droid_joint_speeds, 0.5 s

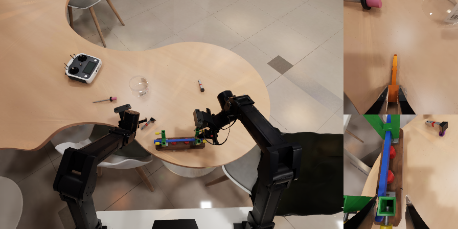R joints 11 117 96 -67 -46 -74, 370 -111 106, -16 71 -69, 98 1 -22, 35. L joints -20 114 66 -2 -23 -28, 480 212 13, 65 19 -73, 30 -95 2, 13. Camera 48 6 877, 48 -1 -88, -3 -100 -1

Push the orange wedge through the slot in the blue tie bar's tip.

[0.00, 0.00, -0.01, 0.01, 0.00, -0.01, 0.58, -0.01, -0.10, 0.00, -0.11, 0.00, 0.00, 0.96]
